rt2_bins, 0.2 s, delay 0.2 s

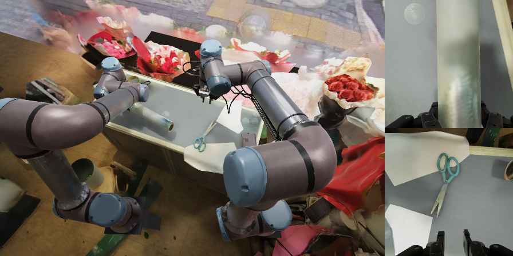R 502 -65 211, 0 0 -100, 26 97 0, 28. L 564 354 69, -1 0 -100, -86 51 1, 57. Camera -81 -23 1033, 46 3 -89, 2 -100 -2

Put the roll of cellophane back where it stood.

0 128 128 128 128 128 128 173 125 124 113 128 128 131 152
